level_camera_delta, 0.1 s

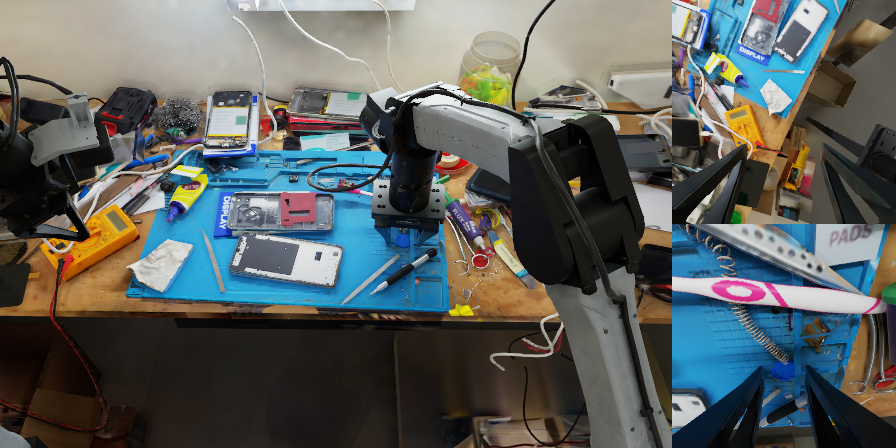R 99 687 523, 0 100 -1, 99 0 -11, 44. L -316 510 434, 32 94 13, 41 -1 -91, 77. Camera 703, 0 78 62, 100 1 0

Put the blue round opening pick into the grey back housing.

R500501501500500500468 L500500500500500500501
